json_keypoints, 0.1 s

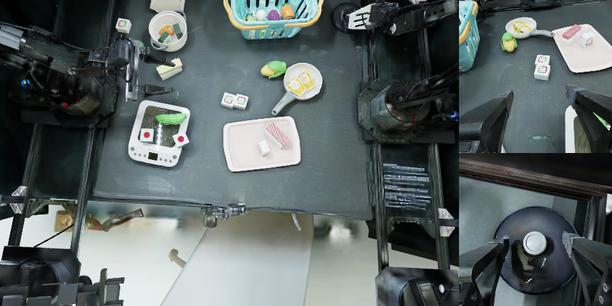R 332 -365 32, 73 23 -64, 29 -96 -2, 60. L 18 176 144, 6 -95 -32, -100 -5 -6, 60. Camera -310 8 794, 20 1 -98, 5 -100 0
{"right": {"points": [244.7, -392.9, 109.3, 320.4, -326.6, 32.6, 343.7, -403.1, 31.2]}, "left": {"points": [10.5, 289.4, 182.3, -22.2, 173.9, 142.2, 58.0, 177.7, 146.6]}}

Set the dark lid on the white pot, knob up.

{"right": {"points": [244.5, -393.0, 109.5, 320.1, -326.4, 32.9, 343.6, -403.3, 31.5]}, "left": {"points": [10.6, 289.3, 182.4, -22.1, 173.8, 142.3, 58.1, 177.6, 146.8]}}
